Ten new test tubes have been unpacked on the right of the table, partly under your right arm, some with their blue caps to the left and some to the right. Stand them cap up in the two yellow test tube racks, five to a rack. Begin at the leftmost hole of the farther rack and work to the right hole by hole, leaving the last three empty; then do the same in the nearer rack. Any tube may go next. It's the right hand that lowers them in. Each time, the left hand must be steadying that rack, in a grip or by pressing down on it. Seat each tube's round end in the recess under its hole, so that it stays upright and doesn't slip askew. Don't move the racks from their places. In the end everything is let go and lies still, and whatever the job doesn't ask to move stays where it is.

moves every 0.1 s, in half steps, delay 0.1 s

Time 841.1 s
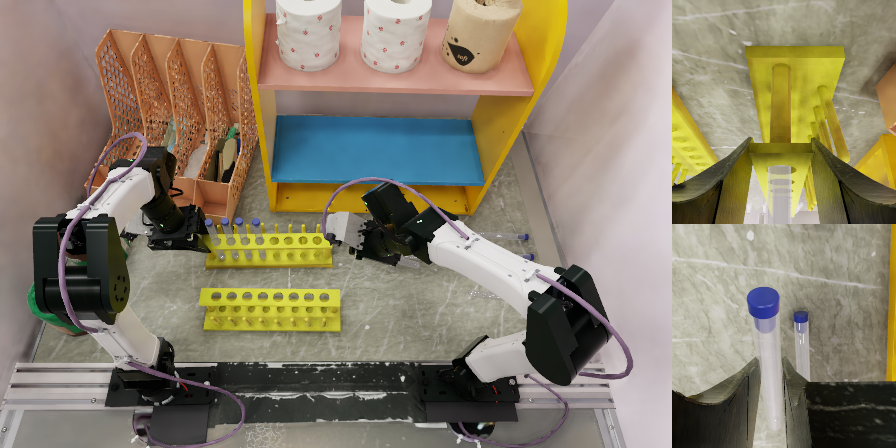C558 R529706364457584532517472595013 L441714369514599499495501600037

R332286538526498616490
R329268535525494620490
R331266529521488623490
R332266522519482626490
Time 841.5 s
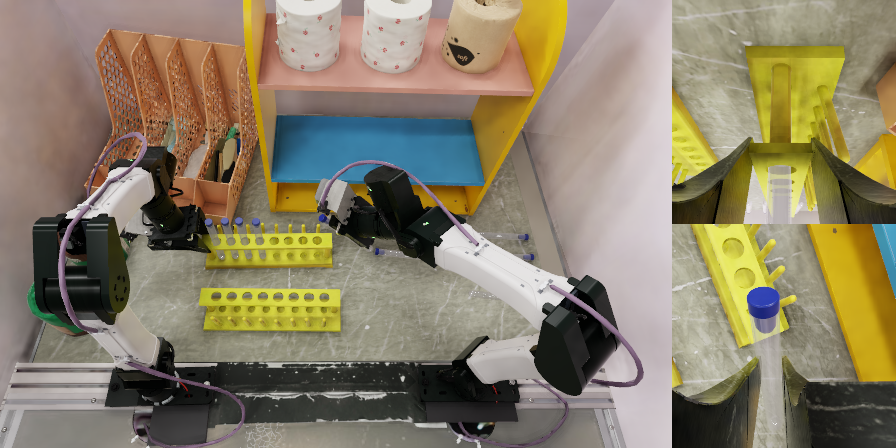C558 R511690369430559539530475592013 L441714369514599499495501600037

R345302513516476617490
R358342507512474608490
R386396499508476587490
R411438493506478571490
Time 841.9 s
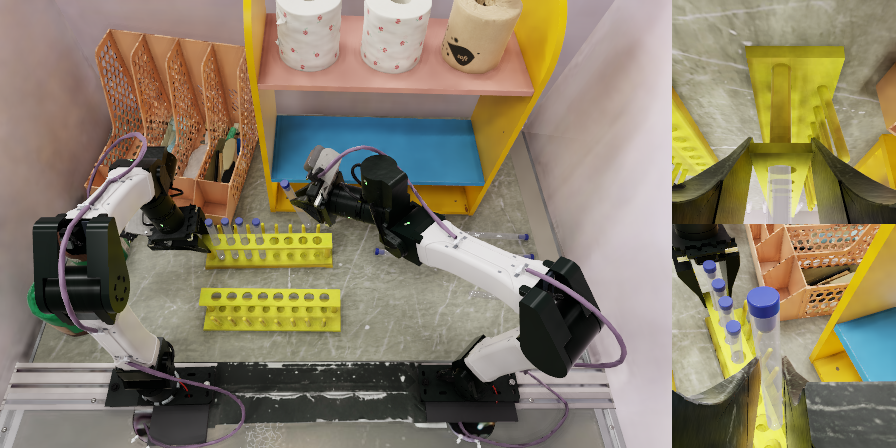C558 R487669373407513535534488593013 L441714369514599499495501600037

R442472491502484550490
R465490493503490537490
R483504490501494522490
R492514490498496511490
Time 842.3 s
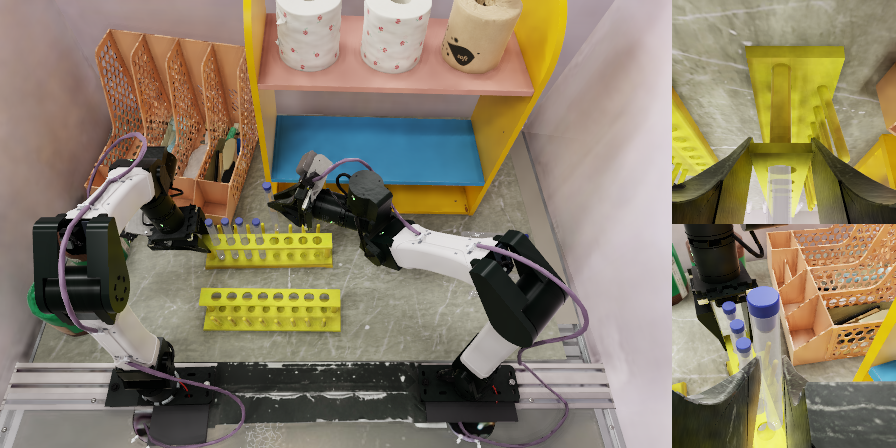C558 R478674374405498530530497595013 L441714369514599499495501600037

R494500491500496507490
R494486494502496508490
R494476494504498509490
R494474494504498509490
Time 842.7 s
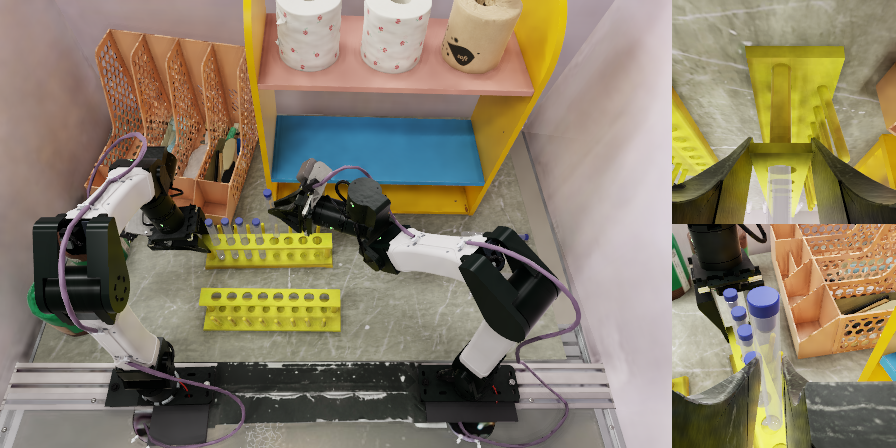C558 R478678373404499529529499596013 L441714369514599499495501600037

R494476494504498509490
R493476496504498509490
R495478497502498508490
R495482497501498505490
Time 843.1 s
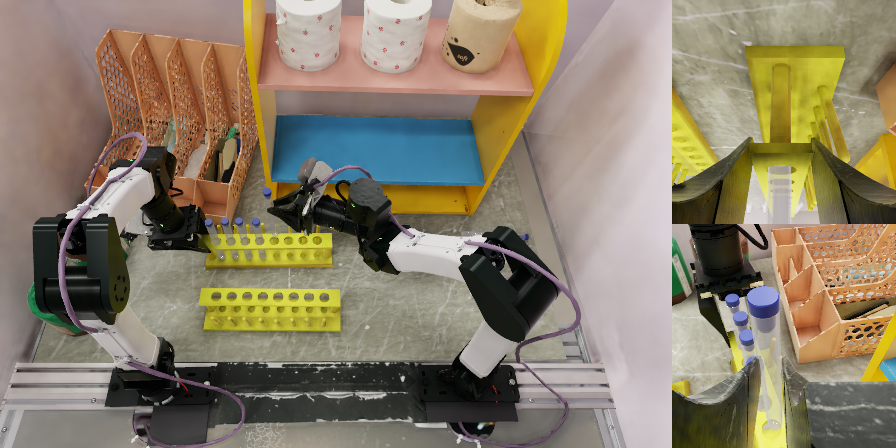C558 R478677373404497529529499596013 L441714369514599499495501600037

R497490498
R498494499
R498494499
R499496502
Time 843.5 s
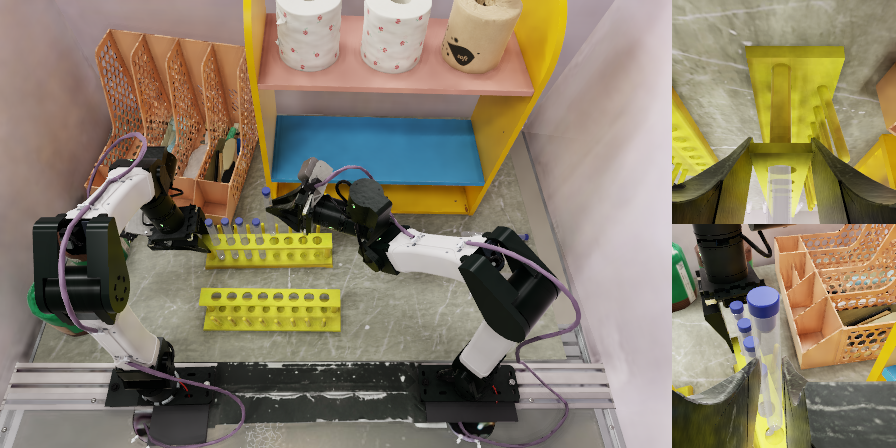C558 R478675372404495528528499596013 L441714369514599499495501600037

R499496502
R499496502
R499496502
R499496502
R499496502
R499496502
R499496502
R499496502
R497504501502502501490
R497512501
R498522499
R501532498
R503530499
R505528499
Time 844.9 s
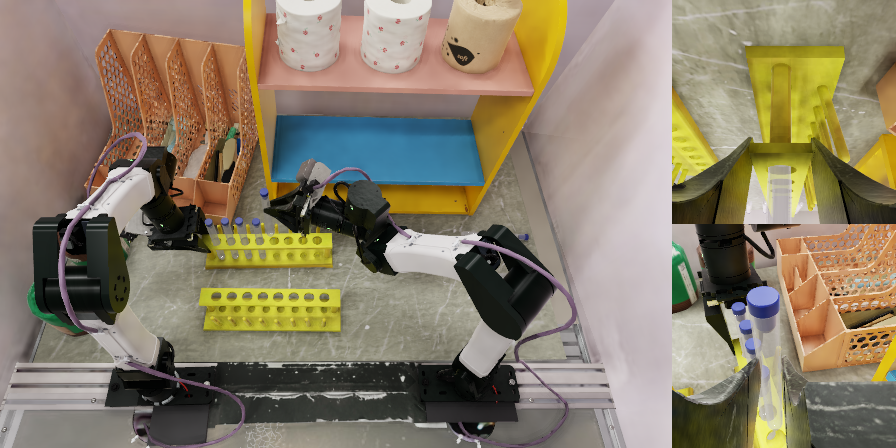C558 R477676372404494527527499596013 L441714369514599499495501600037

R507524497
R509522496
R509524496
R509526496
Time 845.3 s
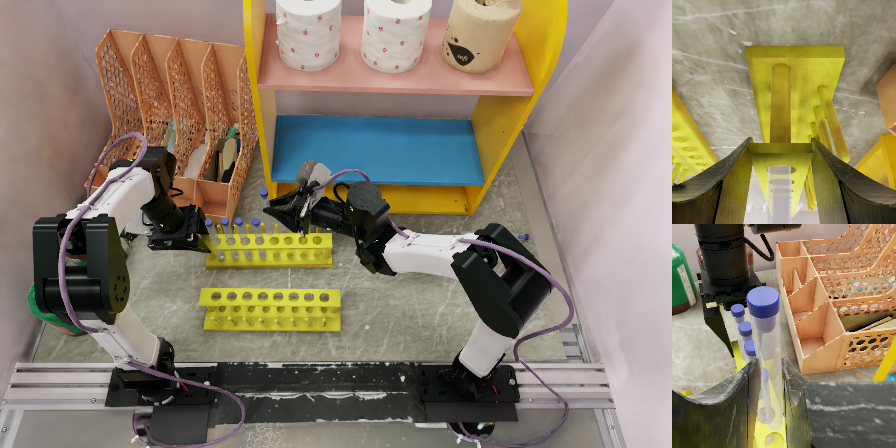C558 R476676372404492527527498596013 L441714369514599499495501600037

R505530499496502495490
R501526503496502495490
R497528505
R496530507496502495490
